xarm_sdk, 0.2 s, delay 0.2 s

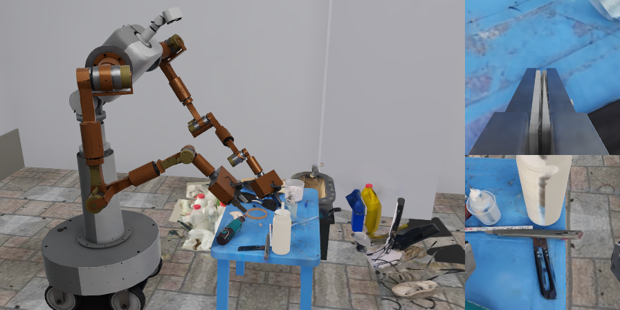R 462 -329 186, 70 0 -71, 1 -100 0, 69. L 600 28 19, 59 -36 -72, -52 -85 0, 0. Camera 571 -1777 910, -10 93 -34, 99 10 0
right.set_servo_cartesian([461.6, -328.9, 186.0, 179.8, -44.8, 0.5])
right.set_gripper_position(694)
left.set_servo_cartesian([599.8, 28.4, 18.9, 179.7, -43.8, -31.2])
left.set_gripper_position(0)

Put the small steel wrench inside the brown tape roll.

right.set_servo_cartesian([461.6, -328.8, 186.0, 179.9, -44.8, 0.4])
right.set_gripper_position(704)
left.set_servo_cartesian([615.6, -8.3, 19.4, 179.6, -35.7, -8.6])
